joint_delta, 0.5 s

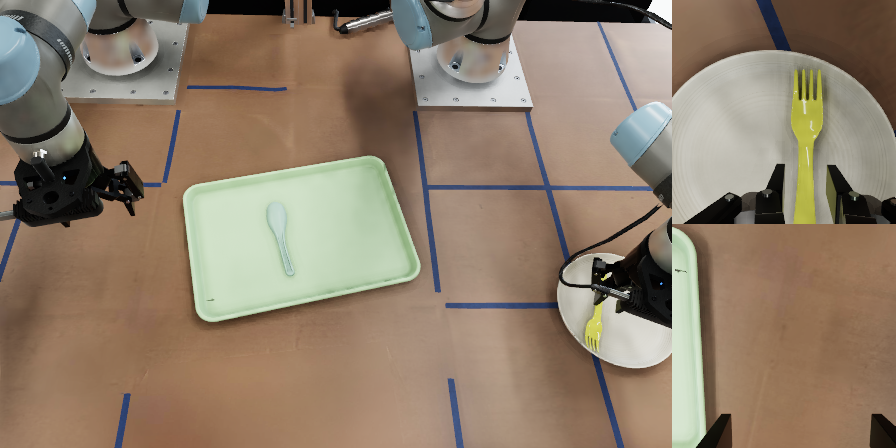R joints 84 -87 121 -126 -89 -19, 460 -288 130, 0 0 -100, 22 -98 0, 87. L joints -65 -114 -108 -47 90 49, 566 503 50, 0 0 -100, -39 -92 -1, 30. Camera 857 17 801, -50 6 -87, 2 100 5

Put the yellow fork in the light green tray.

R500500500500500500501 L500472488539500499499
